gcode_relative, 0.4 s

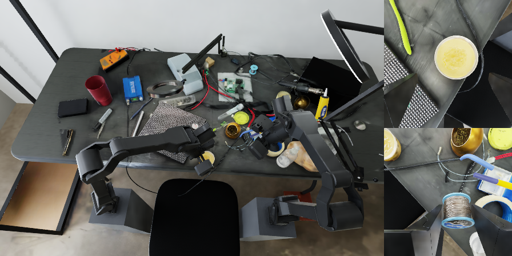R 251 -253 142, 18 22 -96, 75 -66 -2, 32. L 204 -20 81, 18 -30 -94, -86 -51 0, 86. Camera -122 -6 880, 50 3 -87, 7 -100 0

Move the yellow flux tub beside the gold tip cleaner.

T1 G91 G1 X0.0 Y0.0 Z0.0 A0.0 B0.0 C0.0 S24.9
T2 G91 G1 X-2.1 Y-4.4 Z-5.3 A0.4 B0.3 C-0.7 S86.0
